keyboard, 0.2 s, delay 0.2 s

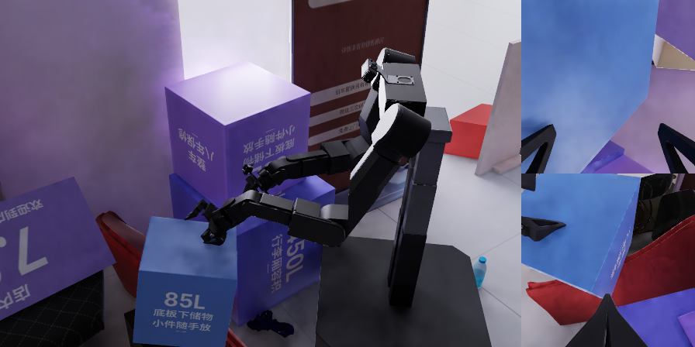R -66 1188 1557, -75 50 -43, -43 14 89, 0. L -207 1176 1395, -77 61 18, -57 -79 21, 98. Camera 1825, 0 56 83, 100 0 0

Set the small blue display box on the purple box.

-
